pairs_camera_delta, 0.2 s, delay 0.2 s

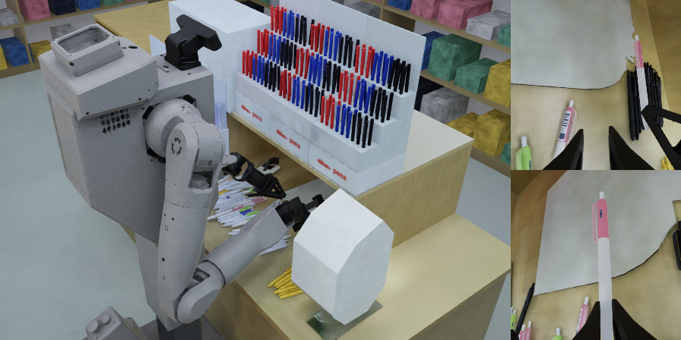R 172 154 1944, 40 8 91, 41 87 -25, 9. L 94 91 2003, 80 54 26, 37 -11 -92, 20. Camera 1306, 0 -83 -56

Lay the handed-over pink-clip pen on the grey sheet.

R: position x=+76 y=+8 z=+38 rotation rx=-20.7 ry=+8.9 rz=-11.5 grip=-6 | L: position x=+8 y=+38 z=+11 rotation rx=+21.4 ry=+0.7 rz=+12.3 grip=+5
